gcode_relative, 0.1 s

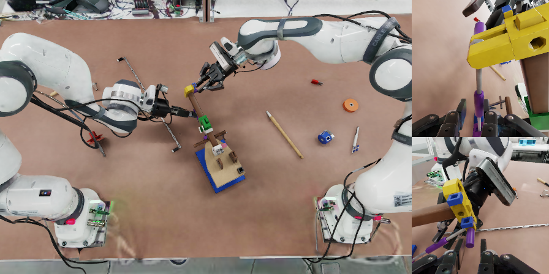R 447 44 175, -40 77 -49, 89 46 -1, 23. L 354 71 112, -4 -93 -37, -52 -30 80, 23. Camera -85 18 1042, 34 0 -94, -1 -100 -1

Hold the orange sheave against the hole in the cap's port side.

T1 G91 G1 X3.6 Y-11.7 Z0.0 A-1.6 B0.1 C-0.6 S22.3
T2 G91 G1 X0.6 Y9.3 Z2.1 A0.7 B-0.2 C-0.3 S22.9
